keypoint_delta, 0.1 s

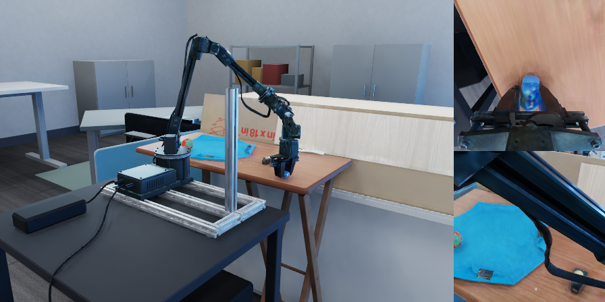R 158 322 956, 0 100 0, 82 0 57, 21. Camera 337, 0 26 96, 100 -1 0

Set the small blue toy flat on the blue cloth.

R501492501518500513483500489
